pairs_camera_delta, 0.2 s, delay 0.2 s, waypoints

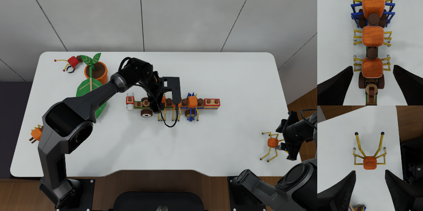R 438 122 731, -2 37 93, -26 90 -36, 58. L 10 -26 806, 26 35 90, 3 93 -37, 76. Camera 854, 1 -38 -93

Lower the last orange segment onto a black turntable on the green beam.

R: position x=+0 y=-1 z=+0 rotation rx=-0.2 ry=-0.1 rz=+0.0 grip=+1 | L: position x=-67 y=-34 z=-14 rotation rx=-1.1 ry=-0.8 rz=+0.4 grip=+1
